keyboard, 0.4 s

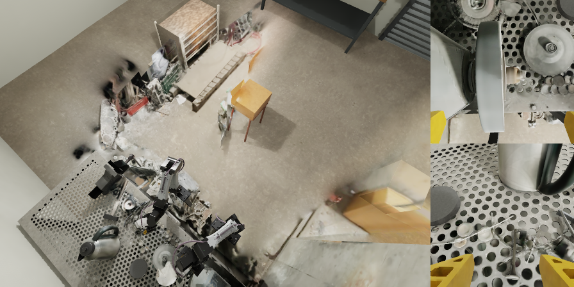R -463 1490 53, -68 54 -50, -56 5 83, 51. L -145 1327 -133, -31 88 -35, -76 0 66, 94. Camera 1639, 0 92 40, 100 0 0

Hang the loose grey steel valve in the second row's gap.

R> d17 f37 w5 k1 e2 x4
